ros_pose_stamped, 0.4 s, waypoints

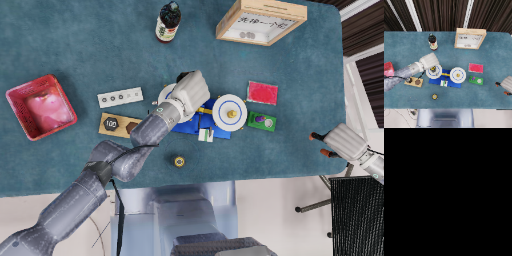R 324 -376 150, -18 18 -97, 72 70 0, 47, tips -15 90 129, -26 136 140, -29 76 89, -43 78 74, -58 79 61. L 472 88 185, 1 1 -100, 49 -87 0, 19, tips 5 97 117, 25 114 141, 23 80 76, 40 82 68, 57 81 60. Camera 350 246 894, 5 -25 -97, -3 -97 25
right_pose: {position: {x: 0.3242, y: -0.3756, z: 0.1503}, orientation: {x: -0.385, y: -0.914, z: -0.050, w: 0.120}}
right_gripper: {position: 0.0474}
right_thumb: {thumb_x: -0.0150, thumb_y: 0.0904, thumb_z: 0.1290}
right_index: {index_x: -0.0264, index_y: 0.1357, index_z: 0.1398}
right_middle: {middle_x: -0.0293, middle_y: 0.0758, middle_z: 0.0895}
right_ring: {ring_x: -0.0428, ring_y: 0.0775, ring_z: 0.0735}
right_little: {little_x: -0.0578, little_y: 0.0787, little_z: 0.0612}
left_pose: {position: {x: 0.4719, y: 0.0883, z: 0.1854}, orientation: {x: -0.967, y: -0.253, z: -0.004, w: 0.003}}
left_gripper: {position: 0.0186}
left_thumb: {thumb_x: 0.0046, thumb_y: 0.0968, thumb_z: 0.1167}
left_index: {index_x: 0.0254, index_y: 0.1141, index_z: 0.1409}
left_middle: {middle_x: 0.0234, middle_y: 0.0804, middle_z: 0.0764}
left_ring: {ring_x: 0.0399, ring_y: 0.0816, ring_z: 0.0683}
left_little: {little_x: 0.0567, little_y: 0.0807, little_z: 0.0601}

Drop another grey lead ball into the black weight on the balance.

right_pose: {position: {x: 0.3244, y: -0.3756, z: 0.1504}, orientation: {x: -0.384, y: -0.914, z: -0.050, w: 0.120}}
right_gripper: {position: 0.0530}
right_thumb: {thumb_x: -0.0149, thumb_y: 0.0910, thumb_z: 0.1284}
left_pose: {position: {x: 0.4894, y: 0.2089, z: 0.0880}, orientation: {x: -0.925, y: -0.379, z: -0.004, w: 0.000}}
left_gripper: {position: 0.0249}
left_thumb: {thumb_x: 0.0045, thumb_y: 0.0969, thumb_z: 0.1164}
left_index: {index_x: 0.0254, index_y: 0.1138, index_z: 0.1408}
